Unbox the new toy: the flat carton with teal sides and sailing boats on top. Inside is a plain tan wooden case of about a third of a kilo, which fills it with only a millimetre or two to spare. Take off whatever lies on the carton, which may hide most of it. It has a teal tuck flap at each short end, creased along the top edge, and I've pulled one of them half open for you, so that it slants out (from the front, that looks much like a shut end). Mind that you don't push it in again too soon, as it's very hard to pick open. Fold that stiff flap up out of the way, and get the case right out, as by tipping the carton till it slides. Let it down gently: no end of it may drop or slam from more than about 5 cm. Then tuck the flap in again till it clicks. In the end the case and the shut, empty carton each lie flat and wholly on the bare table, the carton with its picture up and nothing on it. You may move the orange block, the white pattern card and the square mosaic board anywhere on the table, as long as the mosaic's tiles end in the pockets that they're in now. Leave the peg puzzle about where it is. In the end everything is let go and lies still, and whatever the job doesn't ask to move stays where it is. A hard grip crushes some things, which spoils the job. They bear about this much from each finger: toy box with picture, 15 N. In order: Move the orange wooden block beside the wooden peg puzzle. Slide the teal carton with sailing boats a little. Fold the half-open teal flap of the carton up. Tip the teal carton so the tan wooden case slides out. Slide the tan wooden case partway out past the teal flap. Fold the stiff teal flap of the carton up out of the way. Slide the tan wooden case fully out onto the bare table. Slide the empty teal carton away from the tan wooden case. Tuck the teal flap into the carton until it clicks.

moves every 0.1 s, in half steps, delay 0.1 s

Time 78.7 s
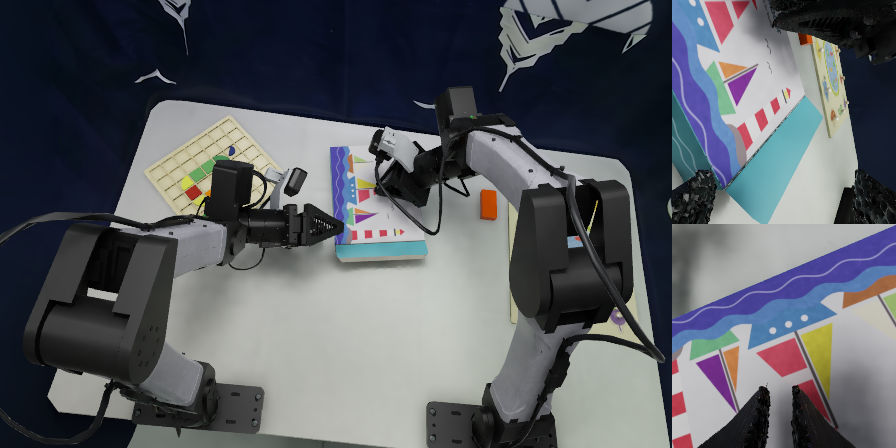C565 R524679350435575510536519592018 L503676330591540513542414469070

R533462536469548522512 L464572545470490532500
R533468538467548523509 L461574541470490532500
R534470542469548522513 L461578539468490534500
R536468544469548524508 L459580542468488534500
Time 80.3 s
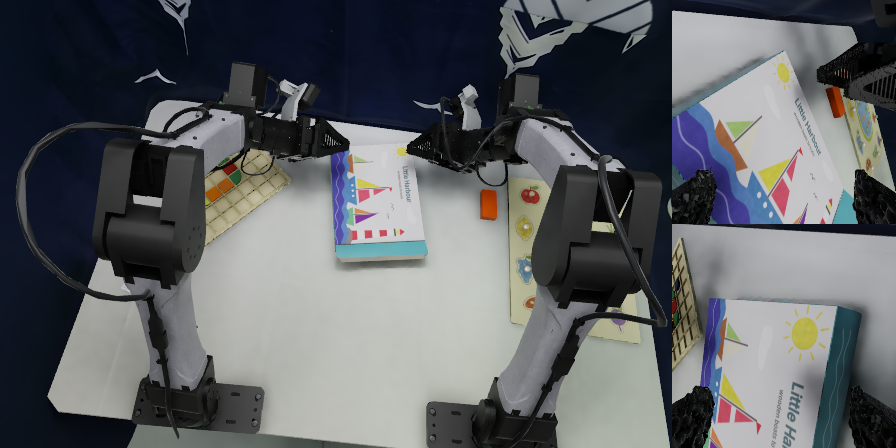C565 R542680367430564531570571511069 L505672367586549514550423460070

R505516524492528513500 L470602484466488531500
R499506524499520508500 L470600484465488529500
R497496527503514506500 L472598484467488529500
R495494523504510503500 L472596486467486529500
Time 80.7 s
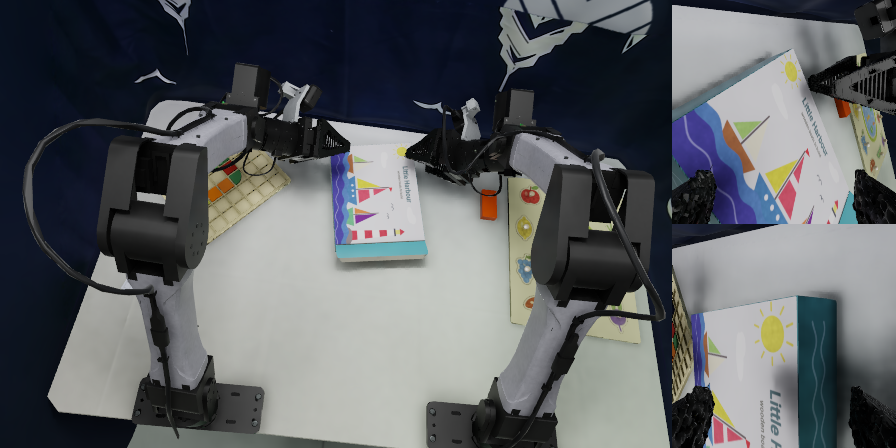C565 R542684368430563535567574499069 L505674367586550513551423461070

R490496519506508501500 L470594488467486529500
R488500516504506501500 L470596490467486529500
R490500513504506499500 L468596490469486526500
R498496516506506499500 L466594490469484526500
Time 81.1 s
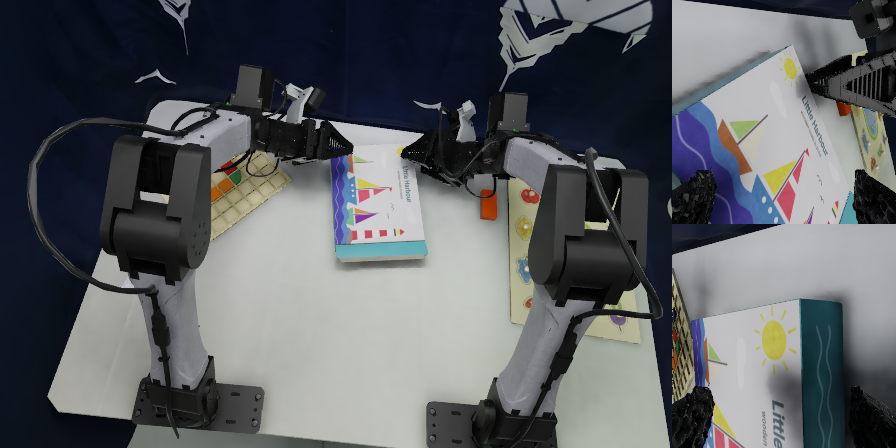C565 R539686368430562535566575498069 L507675367585551512551423461070

R502492516506506499500 L464590491469484526500
R506490517506506499500 L464590489469484526500
R506488517506506497500 L464592487467486529500
R506490515506506497500 L464592487467486529500
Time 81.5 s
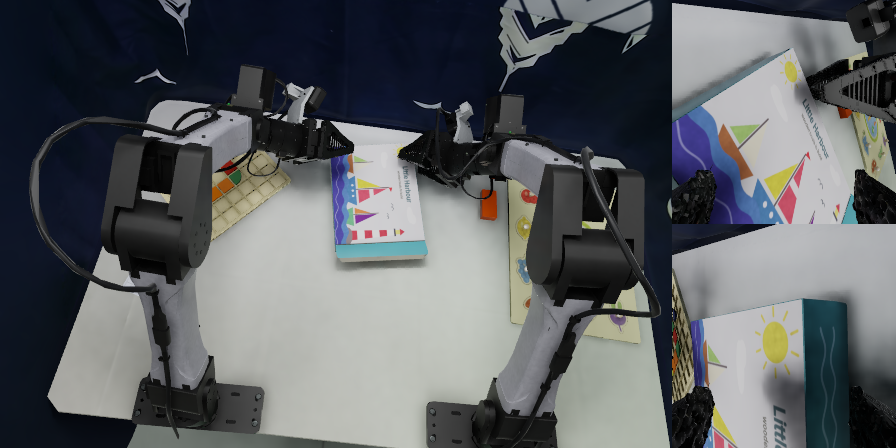C565 R539686368430562536565576498069 L507675367585551513551423461070

R508490515504506497500 L466586484469486526500
R506490513 L470564484475488522500
R503490510 L476544485478492519500
R503490508 L482530484484494514500
